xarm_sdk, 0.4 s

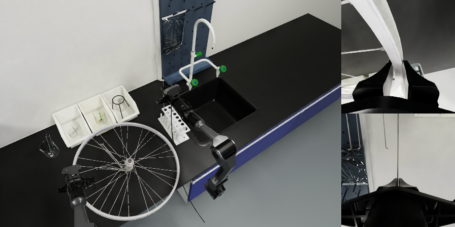R 500 -304 357, 100 1 0, -1 100 0, 2. L 377 304 133, 61 7 -79, 13 97 19, 14. Camera -236 142 1235, 51 -34 -79, -56 -83 0
right.set_servo_cartesian([500.4, -303.6, 356.9, -140.2, 89.9, -139.9])
right.set_gripper_position(21)
left.set_servo_cartesian([377.3, 304.0, 132.9, 166.7, 35.7, 164.6])
left.set_gripper_position(143)

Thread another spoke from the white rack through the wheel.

right.set_servo_cartesian([478.1, -236.5, 364.8, -234.4, 88.6, -226.2])
right.set_gripper_position(0)
left.set_servo_cartesian([377.3, 303.8, 133.1, 166.7, 35.7, 164.6])
left.set_gripper_position(91)
